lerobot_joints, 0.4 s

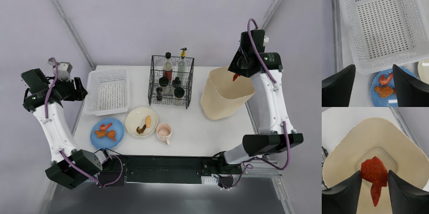R joints 5 90 111 -63 26 21, 377 -338 349, 70 -39 -60, -48 -88 0, 38. L joints 35 67 75 -50 32 25, 285 412 290, 83 -6 -56, -7 -100 0, 56. Camera -123 10 837, 51 2 -86, 2 -100 -1
{"right_j1.pos": 4.9, "right_j2.pos": 90.4, "right_j3.pos": 110.7, "right_j4.pos": -63.3, "right_j5.pos": 26.4, "right_j6.pos": 21.4, "right_grip.pos": 44, "left_j1.pos": 35.3, "left_j2.pos": 66.5, "left_j3.pos": 75.3, "left_j4.pos": -50.2, "left_j5.pos": 32.5, "left_j6.pos": 24.5, "left_grip.pos": 65}

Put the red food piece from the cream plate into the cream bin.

{"right_j1.pos": 0.9, "right_j2.pos": 91.9, "right_j3.pos": 96.0, "right_j4.pos": -56.2, "right_j5.pos": 18.3, "right_j6.pos": 22.3, "right_grip.pos": 0, "left_j1.pos": 35.3, "left_j2.pos": 66.5, "left_j3.pos": 75.3, "left_j4.pos": -50.2, "left_j5.pos": 32.5, "left_j6.pos": 24.5, "left_grip.pos": 65}
